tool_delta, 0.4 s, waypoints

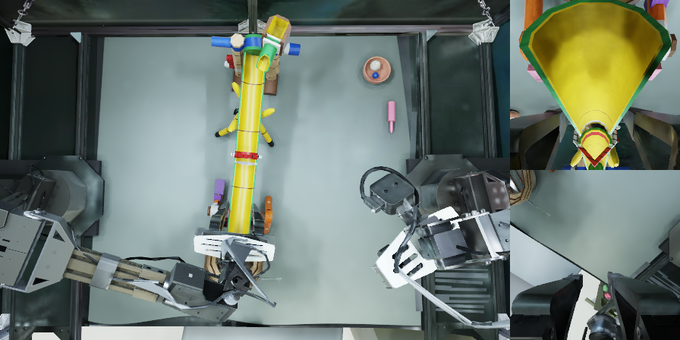R 237 587 -103, -9 97 -24, 84 20 51, 25. L -26 713 -24, 7 76 64, -99 0 10, 47. Camera 854, 0 100 7, 100 0 0

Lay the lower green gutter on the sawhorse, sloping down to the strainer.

R500500500500500500501 L493500506500500499455
